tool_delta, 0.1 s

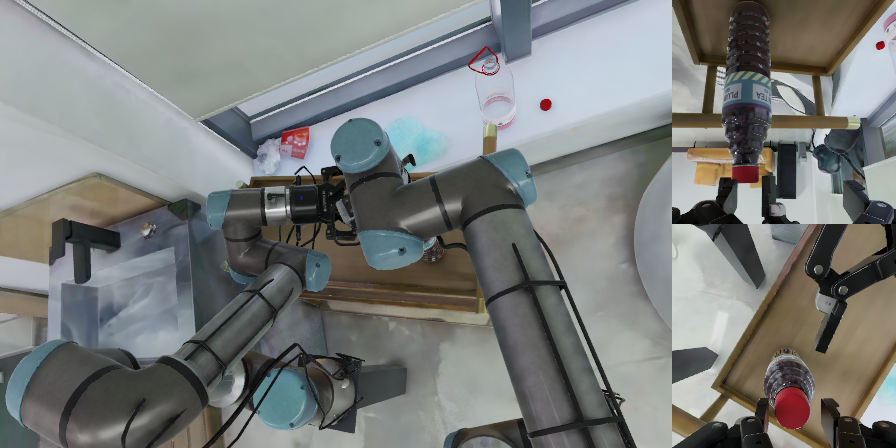R -183 832 250, -1 100 -4, -41 3 91, 46. L -244 827 289, 92 39 8, -9 0 100, 87. Camera 1347, -36 89 27, 93 37 0

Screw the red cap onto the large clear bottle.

R500500453500500484513 L500500500500500500501
